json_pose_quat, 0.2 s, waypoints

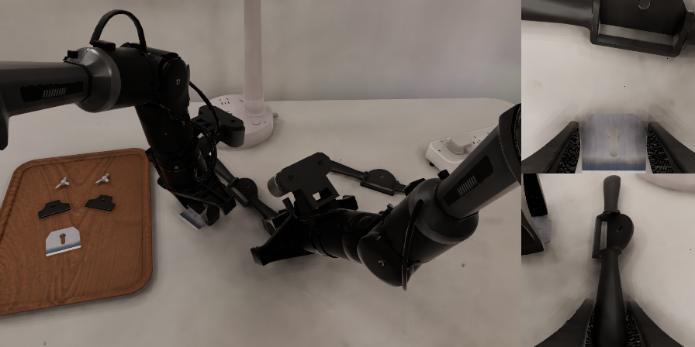R 437 -49 11, 68 50 -54, 59 -81 0, 22. L 464 63 13, 15 -14 -98, -69 -72 0, 44. Camera -5 -20 468, 77 -1 -64, -1 -100 0
{"right": {"position": [0.437, -0.049, 0.011], "rotation": [0.151, -0.834, -0.272, -0.455], "gripper": 0.022}, "left": {"position": [0.464, 0.063, 0.013], "rotation": [0.037, 0.923, -0.372, 0.096], "gripper": 0.044}}

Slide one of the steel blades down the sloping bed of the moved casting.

{"right": {"rotation": [0.152, -0.834, -0.272, -0.456], "gripper": 0.018}, "left": {"position": [0.464, 0.063, 0.030], "rotation": [0.041, 0.921, -0.374, 0.099], "gripper": 0.040}}
